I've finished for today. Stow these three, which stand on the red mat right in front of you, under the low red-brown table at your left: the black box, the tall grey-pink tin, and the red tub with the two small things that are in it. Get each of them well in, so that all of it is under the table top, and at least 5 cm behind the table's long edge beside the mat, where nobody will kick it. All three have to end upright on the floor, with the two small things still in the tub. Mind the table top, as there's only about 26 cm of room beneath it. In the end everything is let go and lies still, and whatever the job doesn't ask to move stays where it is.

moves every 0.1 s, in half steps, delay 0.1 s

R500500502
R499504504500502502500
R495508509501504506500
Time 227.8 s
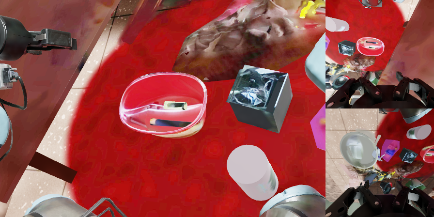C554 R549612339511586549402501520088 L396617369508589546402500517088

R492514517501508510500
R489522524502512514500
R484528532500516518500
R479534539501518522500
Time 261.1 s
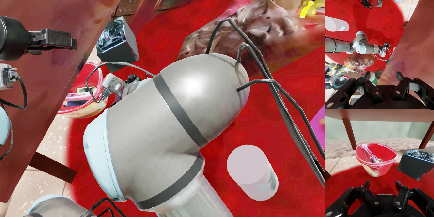C554 R373706389430557542552500585085 L396617369508589546402500517088

R483498490
R483498492500498500500
R485498492
R485498494
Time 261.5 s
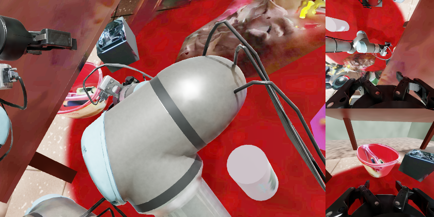C554 R371706388430557542552500586085 L396617369508589546402500517088

R487498494
R487498496
R489498495
R492498497
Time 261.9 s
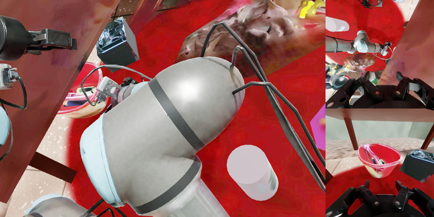C554 R370706387430557542551500586085 L396617369508589546402500517088

R492498499
R490498501
R490498503
R488498503
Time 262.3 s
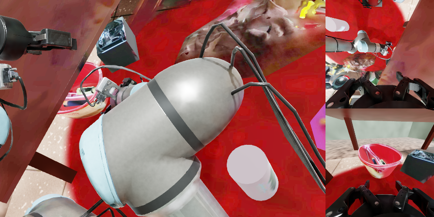C554 R369706387430557542551500586085 L396617369508589546402500517088

R488498503
R488498503
R490498503
R490498503
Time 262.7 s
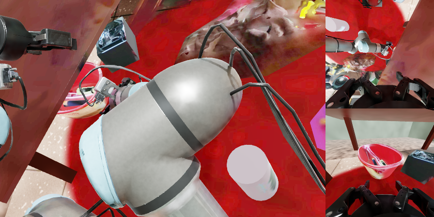C554 R368706387430557542551500586085 L396617369508589546402500517088

R492498501
R492498501
R494498501
R496498500
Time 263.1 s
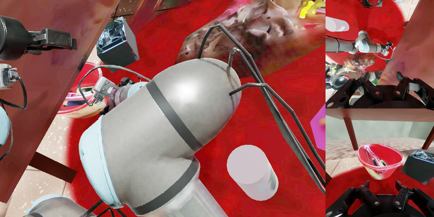C554 R367706388430557542551500586085 L396617369508589546402500517088

R496498499
R496498499
R496498499
hold
R487498506
R477500511
R468500516
R462502519
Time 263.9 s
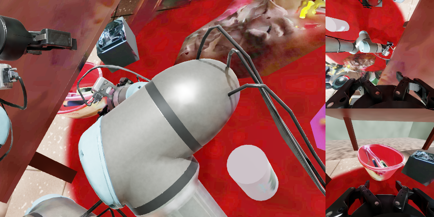C554 R366706388430557542551500586085 L396617369508589546402500517088

R458502519
R458504519
R456502520
R456502520
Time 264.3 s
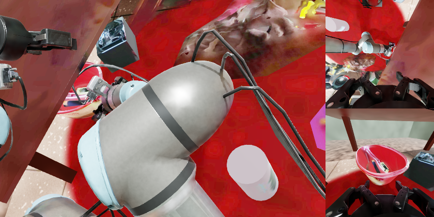C554 R361706390430557542551500586085 L396617369508589546402500517088

R456502520
R454502520
R454502520
R454500520
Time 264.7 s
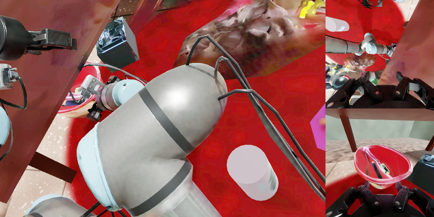C554 R356707393430557542551500586085 L396617369508589546402500517088

R464500515
R475500511
R485500506
R492500503
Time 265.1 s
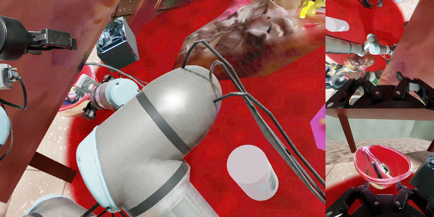C554 R351707395430557542551500586085 L396617369508589546402500517088

R508500497
R521500491
R533500486
R536498485
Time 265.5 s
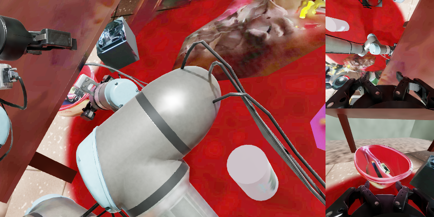C554 R351707394430558542551500586085 L396617369508589546402500517088

R538490485
R540486483
R542480481
R544478479
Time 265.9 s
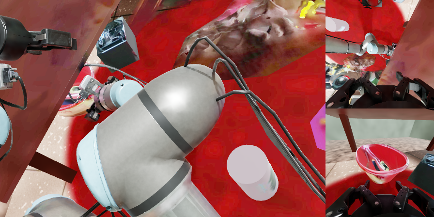C554 R355707392430558542551501586085 L396617369508589546402500517088

R544476479
R544476479
R542478481
R563458468502500500487
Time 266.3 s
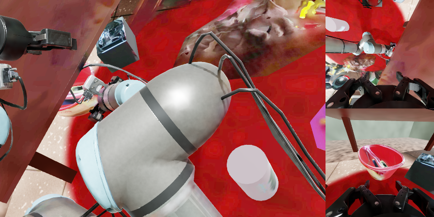C554 R360705390430558542551501586085 L396617369508589546402500517088

R583440456502500500487
R589434451502500500473
R587432451500500500473
R564450464500500500485
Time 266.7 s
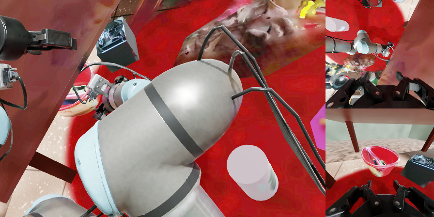C554 R368699386430558542551500586073 L396617369508589546402500517088

R543466475500500500487
R524480485
R513488492
R508492497
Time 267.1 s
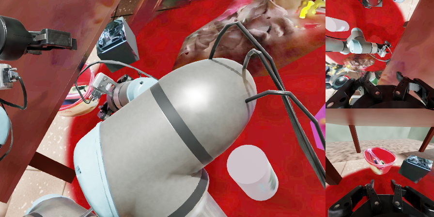C554 R374695382430558542551500586058 L396617369508589546402500517088

R506496497
R506496499
R506496499
R510496501
R523494509501500496500
R547492520503500492500
R577490533504500485500
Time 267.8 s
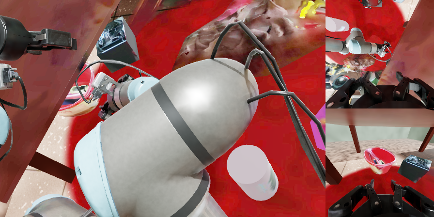C554 R375694382430558542551500586058 L396617369508589546402500517088

R610486543504500479500
R643484551505500473500
R674482553504498467500
R704480550504498463500
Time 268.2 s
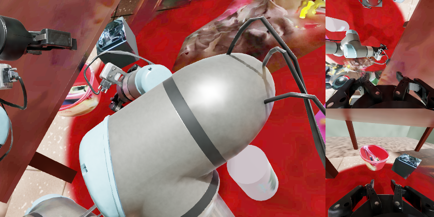C554 R386693387435563543551495586058 L396617369508589546402500517088

R731480540501496460500
R753482525499494458500
R769484505495490456500
R711488494496492466500
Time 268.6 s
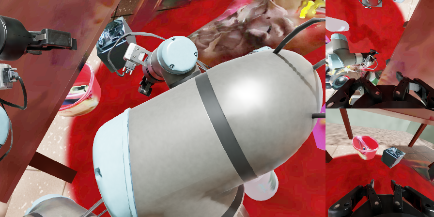C554 R412691393445572542548486587058 L396617369508589546402500517088

R717490475492490467500
R722490453490488469500
R741492428486484467500
R691494434489486475500
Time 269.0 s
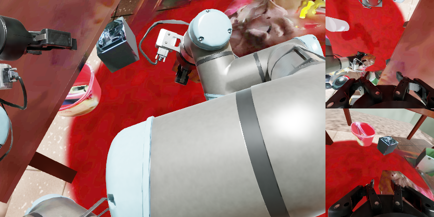C554 R439690391455581538542482589058 L396617369508589546402500517088

R695496412487484475500
R690500390483480480500
R697502363482478482500
R694504337480474484500
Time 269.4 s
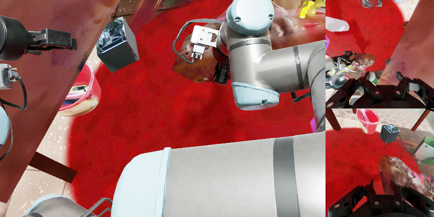C554 R464689382462587530534483593058 L396617369508589546402500517088

R677506317478472489500
R653508304479472495500
R624510299480472500500
R596512301483472506500
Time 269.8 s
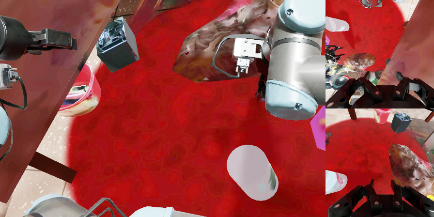C554 R486690362464592518522490597058 L396617369508589546402500517088

R569514308485474510500
R546514319488474514500
R526514332490476517500
R510514350492480519500
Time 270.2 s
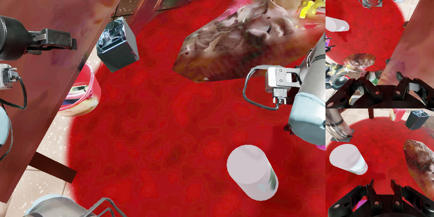C554 R496691339460591507511497599058 L396617369508589546402500517088

R498514367496482519500
R490512388498484518500
R485512409500488516500
R485510429500490514500
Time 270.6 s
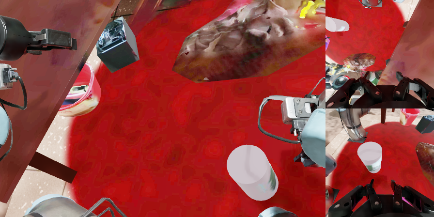C554 R497692322453588501503500600058 L396617369508589546402500517088

R486508449501494510500
R490506467501496506500
R494504481
R497504490
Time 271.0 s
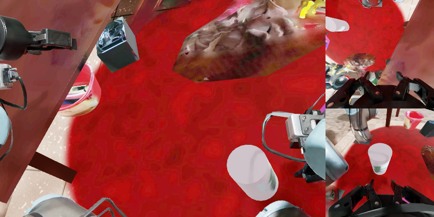C554 R496693316449586500500500600058 L396617369508589546402500517088

R497504494
R498504496
R498504498
hold
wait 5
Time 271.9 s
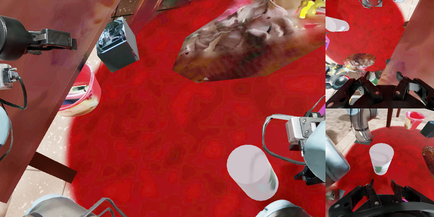C554 R495693315449586500500500600058 L396617369508589546402500517088

hold
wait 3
R496508499
R488518499
R482528498
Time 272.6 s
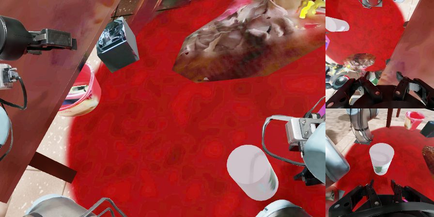C554 R495694315449586500500500600058 L396617369508589546402500517088

R478536499
R473540497
R473540497
R473542497500498500500
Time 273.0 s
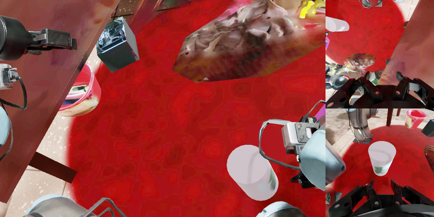C554 R493698315449586500500500600058 L396617369508589546402500517088

R473542497
R473542497
R469540498
R466538498
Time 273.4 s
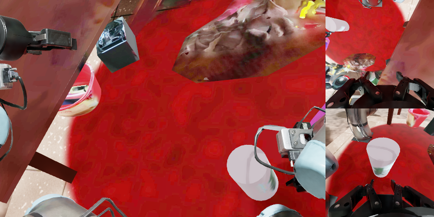C554 R490703314449586500499499600058 L396617369508589546402500517088

R464534498
R460528499
R458524499
R456520499
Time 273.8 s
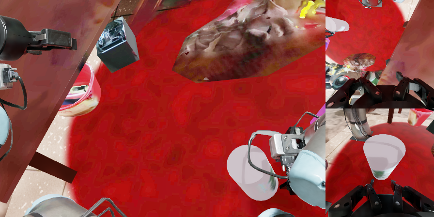C554 R486707314449586500499499600058 L396617369508589546402500517088

R454514502
R452510504498502502500
R451506508
R455504508
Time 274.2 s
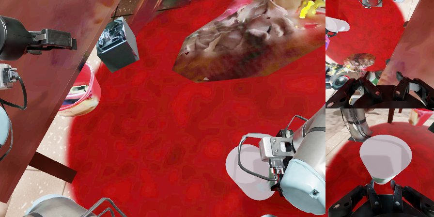C554 R480708315449586500499499600058 L396617369508589546402500517088

R453502510499504504500
R453502510
R451500510499504504500
R451500510500504504500
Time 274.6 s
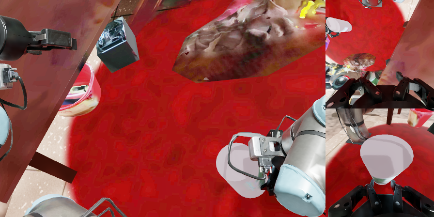C554 R475709316448585501501500600059 L396617369508589546402500517088

R451500510500506504500
R451500510500506502500
R451502510498506502500
R451502510
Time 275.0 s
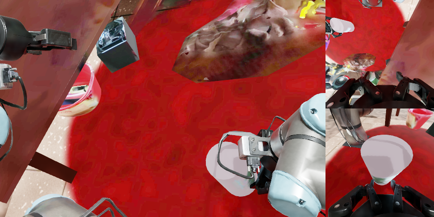C554 R469709317446584502503499600059 L396617369508589546402500517088

R451502510499504504500
R451502510
R451500512500504504500
R451500512
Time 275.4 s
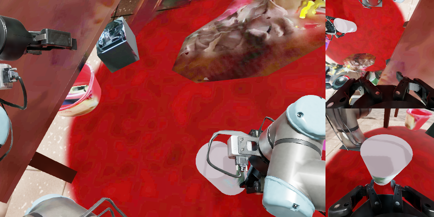C554 R463709319446584503505500600059 L396617369508589546402500517088

R451500512500504502500
R451500512500504502500
R451500512500506504500
R451500512500506504500
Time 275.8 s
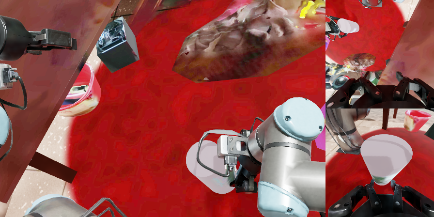C554 R458709320445583504506500600059 L396617369508589546402500517088

R451500512500506504500
R451500512
R449500512
R451500514500504502500
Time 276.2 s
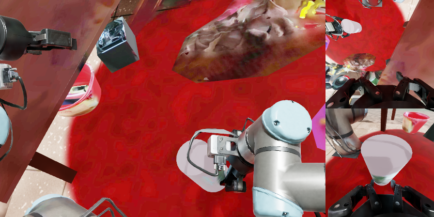C554 R452709321444582505509500600059 L396617369508589546402500517088

R451500514
R451500514500504504500
R449500514
R451500514500504504500
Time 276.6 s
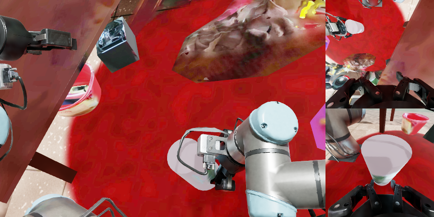C554 R446709323443582506510500599059 L396617369508589546402500517088

R449500514
R451500514499504504500
R449500514498504502500
R451500514498504502500
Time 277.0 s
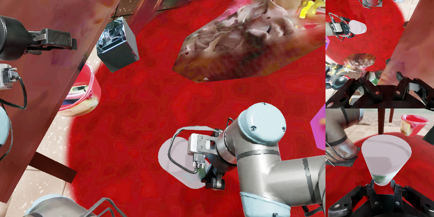C554 R441709324442581507512500599059 L396617369508589546402500517088

R451500514500504502500
R451500514500504502500
R451502514500504504500
R451502514
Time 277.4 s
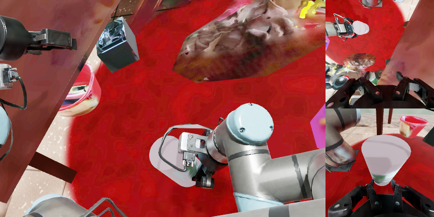C554 R435709326441580508513500599059 L396617369508589546402500517088

R451502514500504504500
R449500514
R449500514500504502500
R451500514500504502500
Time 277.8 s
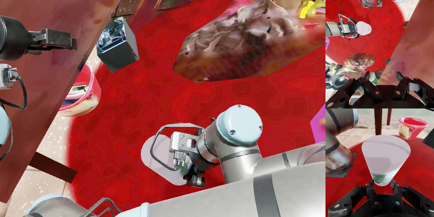C554 R429709328440580509515500599059 L396617369508589546402500517088

R451502514500504502500
R451502514500504502500
R452502516500504504500
R452502516
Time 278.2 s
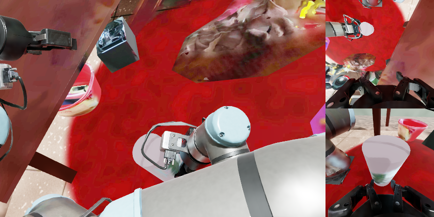C554 R424709329440579510517500599059 L396617369508589546402500517088

R452500516500504504500
R452500516
R449500514500504502500
R451502514
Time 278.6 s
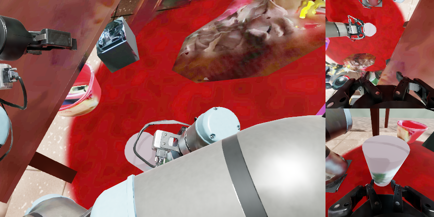C554 R418709331438578511518500598059 L396617369508589546402500517088

R449502514500504502500
R451502514
R450502516500504504500
R452502516
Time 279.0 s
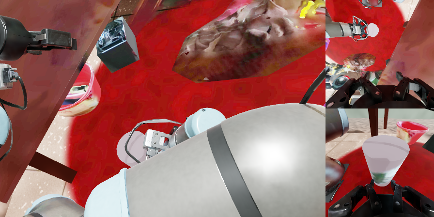C554 R412709333438578512520500598059 L396617369508589546402500517088

R452502516
R452502516500504502500
R452502516
R452502516500504502500
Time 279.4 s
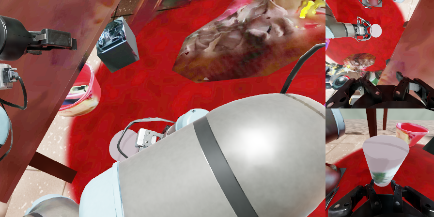C554 R407709335437577513521500598059 L396617369508589546402500517088

R451502514
R449500514500504504500
R449500514
R452500516
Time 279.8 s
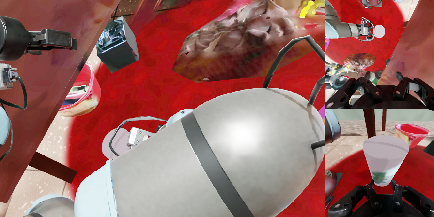C554 R401709336437576515523500597059 L396617369508589546402500517088

R452502516500504504500
R452502516
R452502516
R452502516
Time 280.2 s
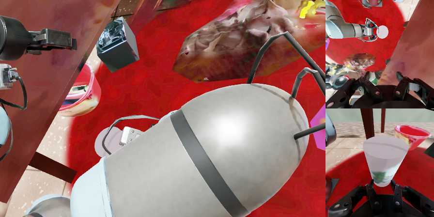C554 R395709338436575516524500597059 L396617369508589546402500517088

R452502516500502502500
R450502516500502502500
R450502516502502504500
R452502516
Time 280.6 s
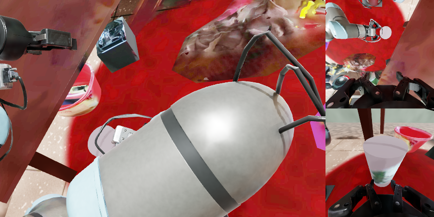C554 R390709340435574516525500597059 L396617369508589546402500517088

R452502516502504504500
R452502516
R450502516
R452502516
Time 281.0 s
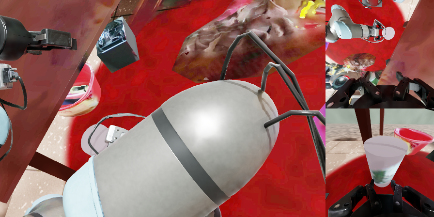C554 R384709342434573518526500597059 L396617369508589546402500517088

R452502516500502502500
R452502516
R451504514500502504500
R451504514
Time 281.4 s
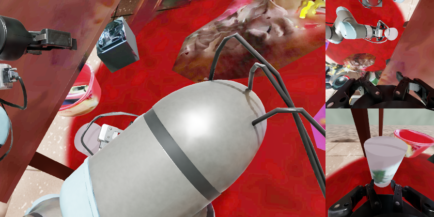C554 R379709344434573519527500596059 L396617369508589546402500517088

R451502514
R450502516500502504500
R450502516
R450502516
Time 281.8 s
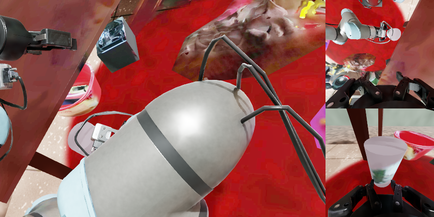C554 R373709346433572519527500596059 L396617369508589546402500517088

R452502516500502502500
R452502516
R452504516500502502500
R452504516
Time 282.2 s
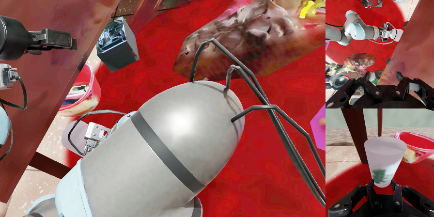C554 R367709348432571520528500596059 L396617369508589546402500517088

R452504516500502502500
R452504516
R452502516500502504500
R452502516
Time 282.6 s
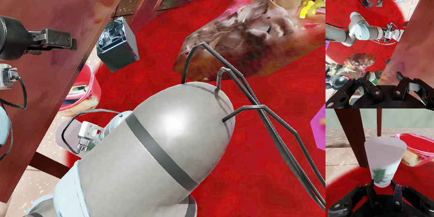C554 R362709350432570521529500596059 L396617369508589546402500517088

R452502516
R452502516
R450502516500502502500
R451504514
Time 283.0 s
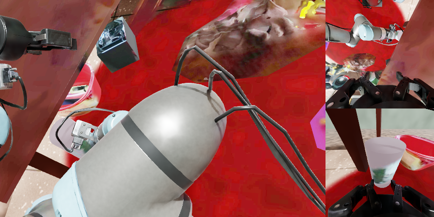C554 R356709352431569521529500596059 L396617369508589546402500517088

R451504514500502502500
R452504516
R452504516500502504500
R452504516
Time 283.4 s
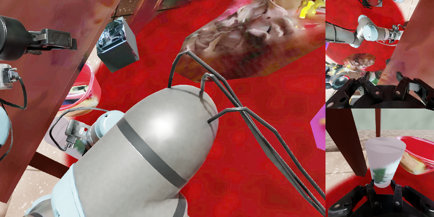C554 R351709354431569522530500595059 L396617369508589546402500517088

R455504514
R461504513
R471504508
R480504504
